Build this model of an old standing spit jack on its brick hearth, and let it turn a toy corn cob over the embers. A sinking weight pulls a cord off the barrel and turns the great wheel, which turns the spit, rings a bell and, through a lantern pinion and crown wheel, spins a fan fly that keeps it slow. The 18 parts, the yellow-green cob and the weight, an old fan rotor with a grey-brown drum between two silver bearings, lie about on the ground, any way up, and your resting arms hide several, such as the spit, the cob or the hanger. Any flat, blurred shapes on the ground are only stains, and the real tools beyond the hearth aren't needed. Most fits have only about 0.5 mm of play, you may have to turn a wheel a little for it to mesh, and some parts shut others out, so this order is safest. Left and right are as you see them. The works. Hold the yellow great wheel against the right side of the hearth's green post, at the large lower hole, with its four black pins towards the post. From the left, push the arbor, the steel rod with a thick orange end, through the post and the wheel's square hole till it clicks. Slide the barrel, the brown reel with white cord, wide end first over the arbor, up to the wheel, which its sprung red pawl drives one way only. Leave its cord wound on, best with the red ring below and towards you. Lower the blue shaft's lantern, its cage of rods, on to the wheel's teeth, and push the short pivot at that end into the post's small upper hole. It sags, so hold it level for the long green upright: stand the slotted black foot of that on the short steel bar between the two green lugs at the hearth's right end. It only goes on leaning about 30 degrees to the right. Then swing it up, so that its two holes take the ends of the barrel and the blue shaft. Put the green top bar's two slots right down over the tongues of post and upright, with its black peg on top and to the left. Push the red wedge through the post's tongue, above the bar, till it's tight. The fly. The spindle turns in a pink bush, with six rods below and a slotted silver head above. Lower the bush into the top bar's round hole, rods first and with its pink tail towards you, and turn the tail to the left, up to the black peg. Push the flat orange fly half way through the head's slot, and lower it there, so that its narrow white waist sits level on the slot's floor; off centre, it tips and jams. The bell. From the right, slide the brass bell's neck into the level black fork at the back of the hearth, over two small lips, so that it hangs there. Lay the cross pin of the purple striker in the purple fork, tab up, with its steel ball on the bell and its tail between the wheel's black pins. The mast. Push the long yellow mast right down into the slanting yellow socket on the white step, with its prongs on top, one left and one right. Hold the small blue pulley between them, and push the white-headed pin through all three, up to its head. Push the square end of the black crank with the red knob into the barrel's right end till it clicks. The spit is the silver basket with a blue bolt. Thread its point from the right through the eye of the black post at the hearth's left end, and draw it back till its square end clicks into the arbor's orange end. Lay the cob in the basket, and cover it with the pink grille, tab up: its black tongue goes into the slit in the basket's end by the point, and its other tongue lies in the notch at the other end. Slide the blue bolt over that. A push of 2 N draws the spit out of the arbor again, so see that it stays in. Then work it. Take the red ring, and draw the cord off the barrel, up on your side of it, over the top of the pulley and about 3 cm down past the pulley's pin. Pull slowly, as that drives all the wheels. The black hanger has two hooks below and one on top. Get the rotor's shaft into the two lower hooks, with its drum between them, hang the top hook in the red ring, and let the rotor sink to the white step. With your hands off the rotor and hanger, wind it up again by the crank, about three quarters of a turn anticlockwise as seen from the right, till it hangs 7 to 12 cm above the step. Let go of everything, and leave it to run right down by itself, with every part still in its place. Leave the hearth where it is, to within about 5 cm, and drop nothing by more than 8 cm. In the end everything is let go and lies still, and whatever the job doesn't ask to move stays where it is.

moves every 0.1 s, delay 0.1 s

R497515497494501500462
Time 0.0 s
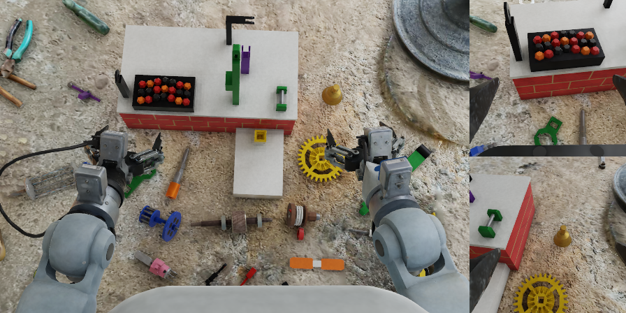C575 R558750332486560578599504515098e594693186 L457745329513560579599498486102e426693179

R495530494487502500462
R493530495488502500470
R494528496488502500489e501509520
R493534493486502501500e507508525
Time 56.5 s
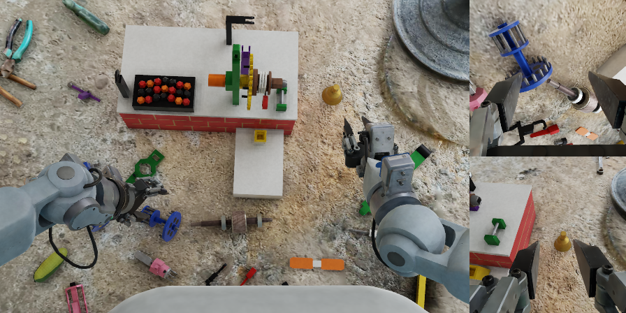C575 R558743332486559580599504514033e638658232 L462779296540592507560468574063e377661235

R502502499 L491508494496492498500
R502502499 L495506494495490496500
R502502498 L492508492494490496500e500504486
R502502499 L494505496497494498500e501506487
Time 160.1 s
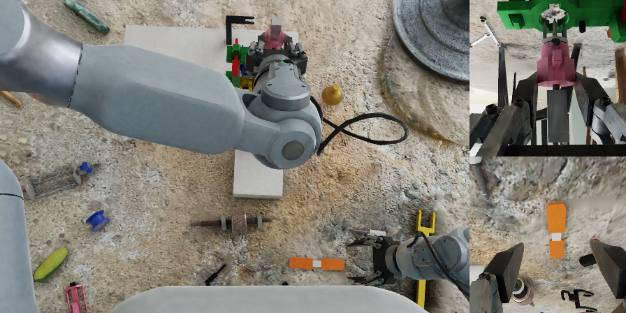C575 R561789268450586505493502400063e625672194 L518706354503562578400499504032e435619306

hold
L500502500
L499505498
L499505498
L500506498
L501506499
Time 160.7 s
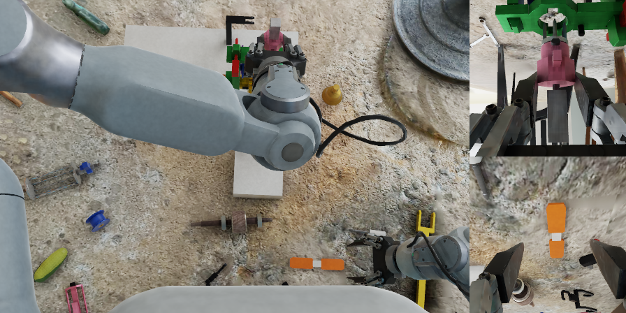C575 R561789268450586505493502400063e625672194 L517707354503562578400499504032e436619306

L500508499e504498501
L500508500e504498501
L500507500
L500507501
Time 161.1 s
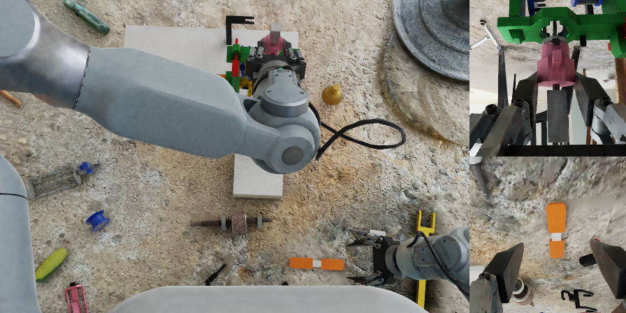C575 R561789268450586505493502400063e625672194 L517710354503562578400499504032e437620306

L500508500
L500508500
L500508499
L500508499
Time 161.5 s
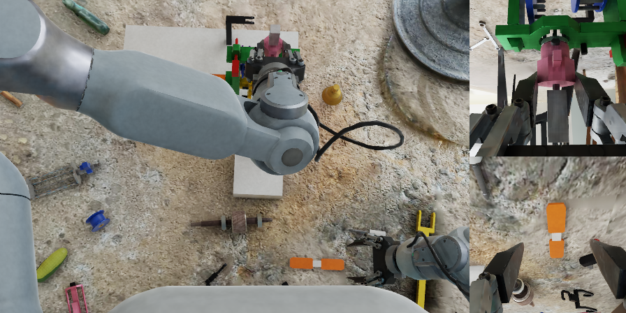C575 R561789268450586505493502400063e625672194 L517713354503562578400499504032e438621306

L500508500
L500508500
L500508500
L500508500
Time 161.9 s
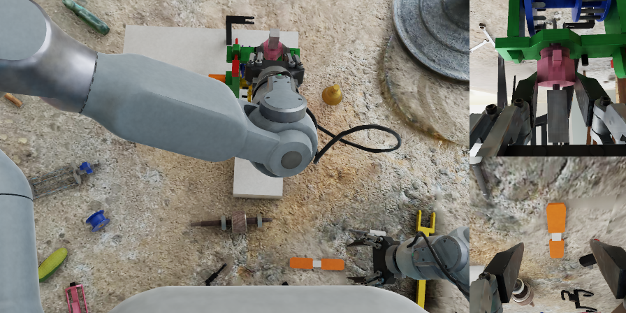C575 R561789268450586505493502400063e625672194 L517715354503562578400499504032e438623306

L500508500e498512499
L500508500e497513499
L500505500
L500500500
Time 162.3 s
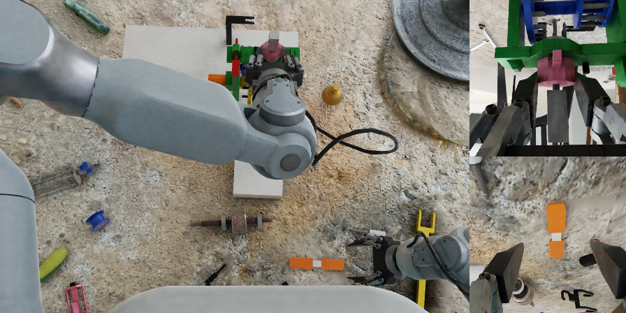C575 R561789268450586505493502400063e625672194 L517717354503561579400499504032e438625306

hold
hold
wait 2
L500501500501508500490
L501501500501516499490
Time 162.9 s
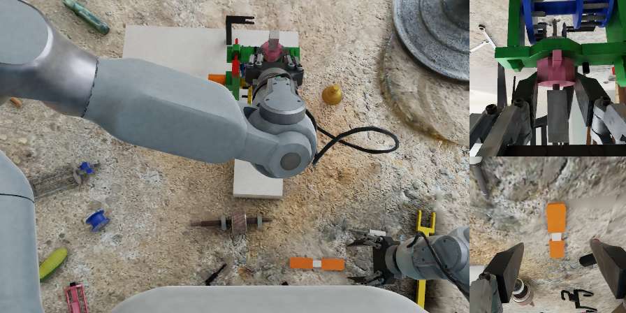C575 R561789268450586505493502400063e625672194 L517717354506562578400499508032e436625306

L501501499501520499490
L500500500500500500490
L500500500500500500490
L502500500500504500490
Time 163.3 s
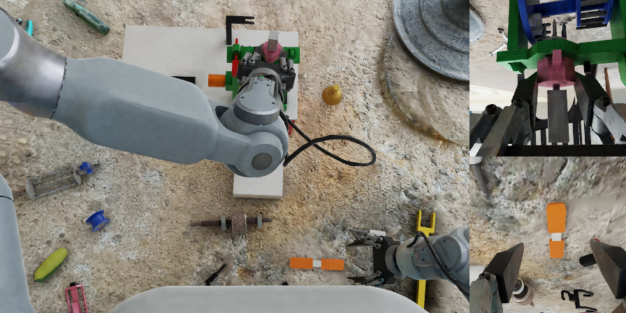C575 R561789268450586505493502400063e625672194 L518717354515561578402499519032e430623304

L501500500500503499490
hold
hold
L501500499501507500490
L501499498502513499490
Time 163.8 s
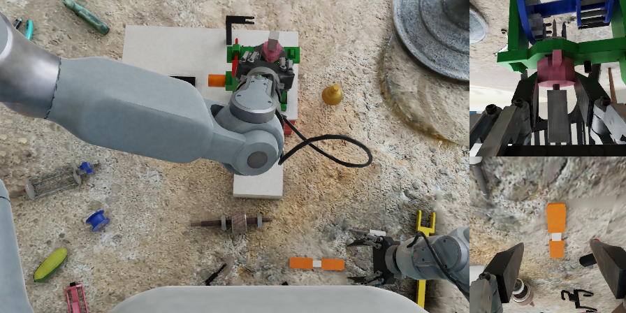C575 R561789268450586505493502400063e625672194 L518717354522561576404500528032e425621303

L501499498501515499490
L500500498501515500490
L500499499501515500490
L500499499500515500490
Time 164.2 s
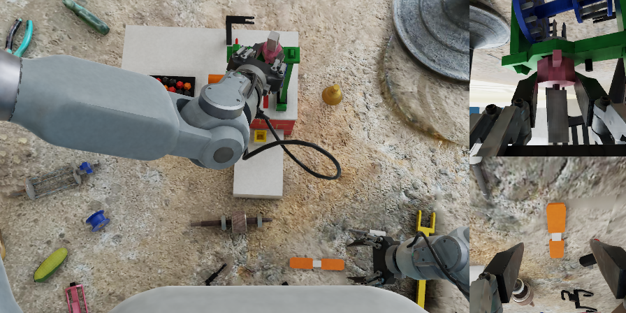C575 R561789268450586505493502400063e625672194 L518717354537560571411500546032e418618300

L500499499500515501490
L500499500501514501490
L500499501501514500490e483495491
L499499501500515500490e484495491
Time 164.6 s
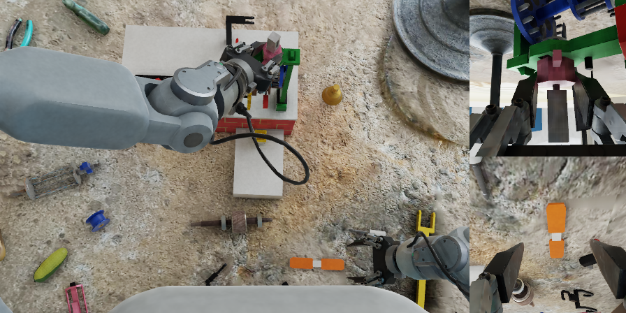C575 R561789268450586505493502400063e625672194 L519717354553560560425500566032e411614296

L499499501500514500490
L499499502501514500490
L499499502501514500490
L499499502501514500490
